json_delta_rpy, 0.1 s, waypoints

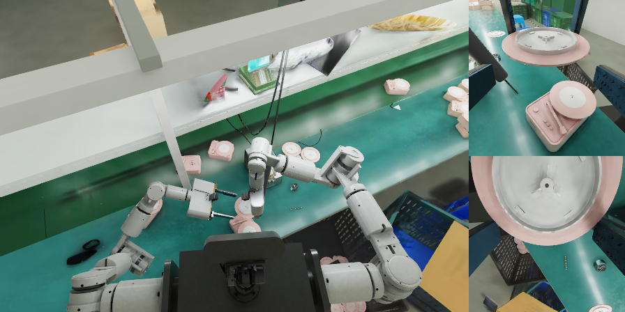R 352 -89 192, 0 -5 -100, 100 -7 0, 86. L 367 10 176, -16 -93 -33, -99 16 2, 93. Camera -103 21 1254, 56 -3 -83, -7 -100 -1

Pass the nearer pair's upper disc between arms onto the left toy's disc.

{"right": {"position": {"x": 0.1, "y": 0.0, "z": 0.1}, "rotation": {"roll": 0.1, "pitch": 0.0, "yaw": 0.0}, "grip": 0.85}, "left": {"position": {"x": -5.5, "y": -15.3, "z": 9.8}, "rotation": {"roll": 0.4, "pitch": -1.1, "yaw": -1.6}, "grip": 1.00}}
